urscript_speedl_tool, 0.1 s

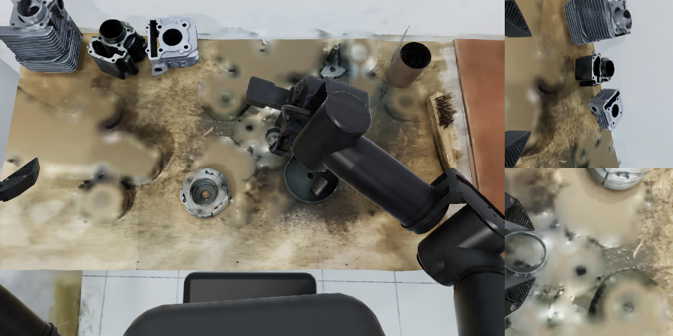R 60 795 301, -25 96 7, 25 0 97, 56. L -446 633 216, 31 59 75, 93 0 -38, 103. Camera 853, 0 96 27, 100 0 0

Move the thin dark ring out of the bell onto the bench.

speedl(in_tool([-0.052, -0.005, 0.131, 0.00, 0.00, 0.00]), a=5) # right
rq_move(156) # right
speedl(in_tool([0.000, 0.000, 0.000, 0.00, 0.00, 0.00]), a=5) # left
rq_move(0) # left
